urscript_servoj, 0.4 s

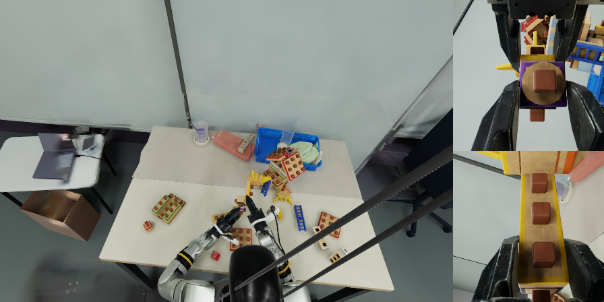R joints -16 -9 19 -26 82 2 -31, 355 -28 191, 93 36 1, 13 -31 -94, 31. L joints -21 38 -34 -2 46 -18 23, 315 9 170, 59 -73 35, 15 -32 -93, 31. Camera -103 78 1016, 66 -1 -75, 2 -100 3
servoj([-0.2769, -0.1513, 0.3348, -0.4545, 1.4270, 0.0425, -0.5410]) # right
rq_move(157) # right
servoj([-0.3652, 0.6662, -0.6004, -0.0359, 0.8107, -0.3116, 0.3991]) # left
rq_move(159) # left

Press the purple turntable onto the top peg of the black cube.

servoj([-0.2755, -0.1418, 0.3444, -0.4525, 1.4060, 0.0308, -0.5413]) # right
rq_move(255) # right
servoj([-0.3776, 0.6533, -0.5978, -0.0219, 0.8084, -0.3075, 0.3944]) # left
rq_move(255) # left
